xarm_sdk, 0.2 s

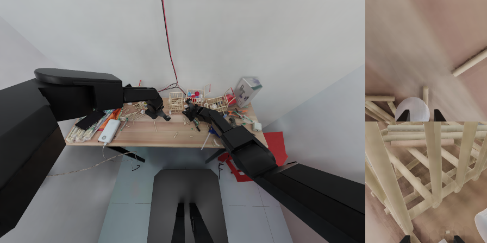R 633 10 22, 53 66 -53, 78 -62 1, 28. L 589 211 45, 18 28 -94, -85 52 -1, 17. Base. Camera 218 27 608, 49 0 -87, -1 -100 0
right.set_servo_cartesian([632.6, 10.1, 21.9, 179.2, -57.9, 52.0])
right.set_gripper_position(242)
left.set_servo_cartesian([588.8, 211.5, 45.1, -179.2, 19.4, -121.3])
left.set_gripper_position(141)
base.move(0.0, 0.0, 0.0)

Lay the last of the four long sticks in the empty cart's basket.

right.set_gripper_position(192)
left.set_servo_cartesian([592.3, 219.7, 32.3, -179.4, 19.8, -120.9])
left.set_gripper_position(155)
